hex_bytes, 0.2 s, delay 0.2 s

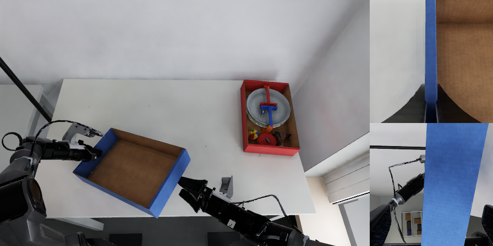R 19 655 154, -87 10 48, 6 99 -10, 93. L -286 793 309, 52 81 27, 82 -40 -40, 9. Camera 850, 3 87 48, 100 -3 0

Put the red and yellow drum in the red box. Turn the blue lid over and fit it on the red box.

7FE8098088008008000018008058088097FB7FFFFA
